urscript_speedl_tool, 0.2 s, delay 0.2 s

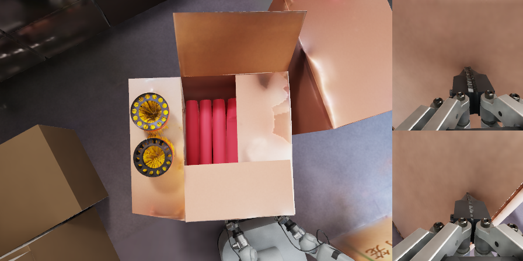R 447 1368 -330, -59 38 71, 64 -31 70, 0. L 174 1359 -347, -38 36 85, 77 -40 51, 0. Camera 1794, 0 100 8, 100 0 0

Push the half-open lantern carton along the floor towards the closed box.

speedl(in_tool([0.004, -0.005, 0.004, -0.07, 0.04, 0.00]), a=5) # right
rq_move(255) # right
speedl(in_tool([-0.023, -0.003, 0.003, -0.04, -0.04, 0.04]), a=5) # left
rq_move(255) # left
